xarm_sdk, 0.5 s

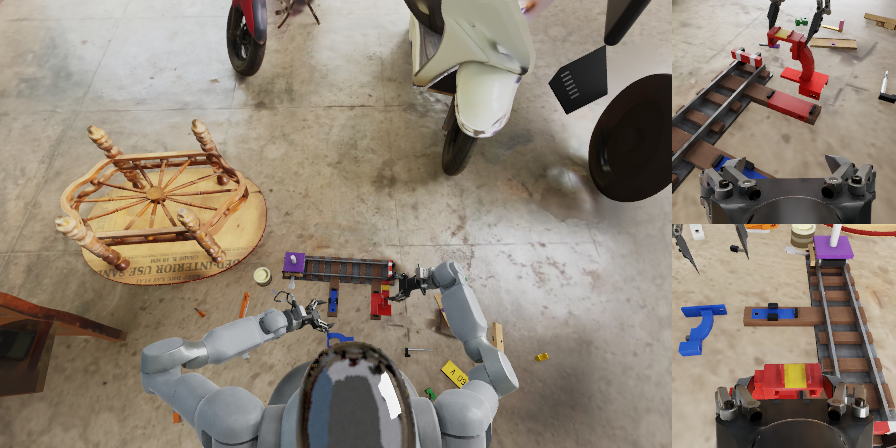R 472 -174 159, 5 66 -75, 100 -6 1, 73. L 380 52 151, 30 -64 -70, -91 -43 0, 89. Camera 46 17 1541, 47 1 -88, 0 -100 -1
right.set_servo_cartesian([471.8, -173.7, 158.6, 178.9, -41.3, 87.5])
right.set_gripper_position(642)
left.set_servo_cartesian([379.7, 52.3, 151.0, -179.8, -45.2, -65.0])
left.set_gripper_position(780)

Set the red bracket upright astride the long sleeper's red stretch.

right.set_servo_cartesian([484.9, -150.9, 149.2, 180.1, -44.7, 86.3])
right.set_gripper_position(281)
left.set_servo_cartesian([379.9, 52.3, 151.1, -179.9, -45.1, -64.9])
left.set_gripper_position(783)
